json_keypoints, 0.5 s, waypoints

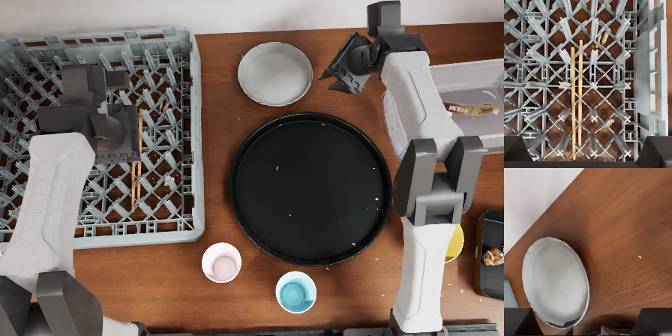R 550 -151 98, 46 31 -83, -44 -74 -52, 30. L 348 261 165, 38 1 -93, 5 -100 1, 37. Camera 37 17 902, 36 1 -93, -3 -100 -2
{"right": {"points": [493.8, -187.3, 197.9, 560.5, -132.0, 111.2, 538.6, -169.2, 85.2]}, "left": {"points": [302.9, 260.8, 276.4, 349.8, 232.9, 165.8, 347.0, 289.8, 164.9]}}

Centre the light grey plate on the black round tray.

{"right": {"points": [523.7, -159.5, 151.1, 591.9, -104.4, 65.5, 570.2, -141.1, 39.2]}, "left": {"points": [235.8, 224.4, 276.7, 276.5, 197.9, 163.3, 271.2, 254.4, 162.5]}}
